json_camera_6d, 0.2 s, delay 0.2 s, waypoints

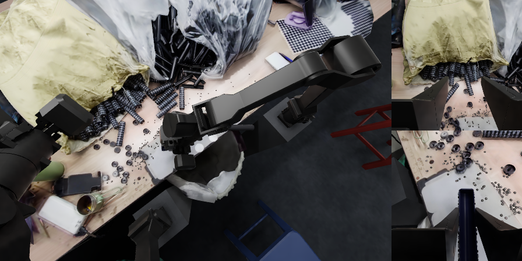R -84 57 544, -58 41 70, -16 -91 39, 16. L -291 -16 327, -31 -48 82, 80 -60 -5, 41. Camera 603, 0 -27 -96
{"right": {"position": [-0.084, 0.057, 0.544], "rotation": [-0.797, -0.114, -0.594, -0.163, -0.905, 0.393], "gripper": 0.016}, "left": {"position": [-0.291, -0.016, 0.327], "rotation": [-0.518, -0.635, -0.572, 0.797, -0.601, -0.054], "gripper": 0.041}}

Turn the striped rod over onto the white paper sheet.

{"right": {"position": [-0.087, 0.068, 0.555], "rotation": [-0.799, -0.036, -0.600, -0.202, -0.924, 0.325], "gripper": 0.000}, "left": {"position": [-0.302, -0.015, 0.321], "rotation": [-0.470, -0.661, -0.585, 0.809, -0.587, 0.012], "gripper": 0.042}}
